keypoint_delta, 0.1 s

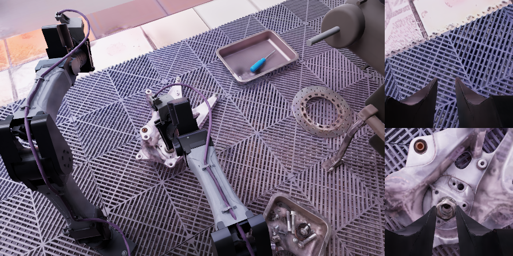R -79 703 363, -47 70 55, 80 8 59, 25. L -361 610 606, -10 53 84, 99 5 9, 23. Camera 804, 0 87 49, 100 0 0

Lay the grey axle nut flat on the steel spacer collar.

R500507500522505512481501482 L500499500500499500500498500
